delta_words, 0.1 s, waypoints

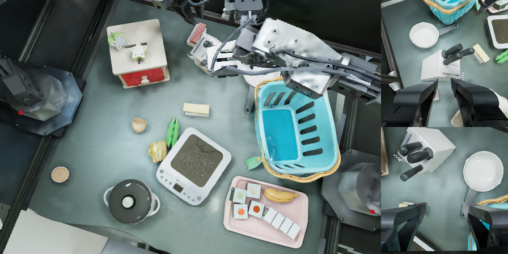R 111 521 259, 0 95 30, 100 -2 6, 50. L 18 525 402, 44 83 -36, -63 0 -78, 20. Camera 719, 1 97 23, 100 -1 0

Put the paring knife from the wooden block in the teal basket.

R left 17 down 2 near 4 tipaway 6 ccw 9 tipright 3 open 1 L right 18 down 4 near 6 cw 1 tipright 1 close 1
